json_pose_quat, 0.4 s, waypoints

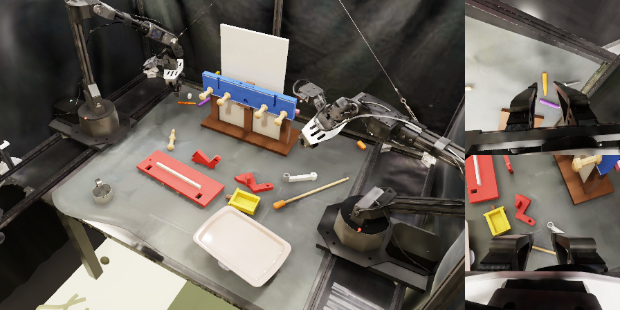R 66 -263 213, 17 52 -83, 95 -33 -1, 24. L 295 337 53, 0 1 -100, 92 40 1, 30. Camera -682 -461 855, 64 36 -68, 49 -87 0
{"right": {"position": [0.066, -0.263, 0.213], "rotation": [0.172, -0.781, -0.555, -0.231], "gripper": 0.024}, "left": {"position": [0.295, 0.337, 0.053], "rotation": [0.002, -0.548, -0.836, -0.005], "gripper": 0.030}}

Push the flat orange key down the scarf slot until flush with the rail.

{"right": {"position": [0.064, -0.266, 0.214], "rotation": [0.173, -0.760, -0.574, -0.251], "gripper": 0.025}, "left": {"position": [0.297, 0.335, 0.009], "rotation": [-0.001, -0.548, -0.836, -0.005], "gripper": 0.029}}
